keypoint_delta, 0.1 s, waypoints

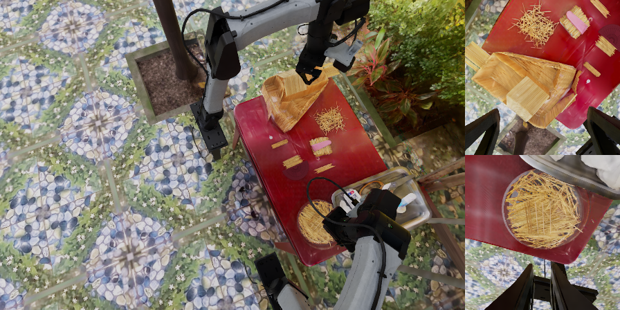R 289 734 -31, -4 100 -1, 66 2 -75, 20. L 243 625 426, 21 97 -12, -46 -1 -89, 88. Camera 876, 0 97 25, 100 0 0

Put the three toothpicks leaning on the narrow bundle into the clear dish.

R505465458487499489495498483 L499500500499501497505500504
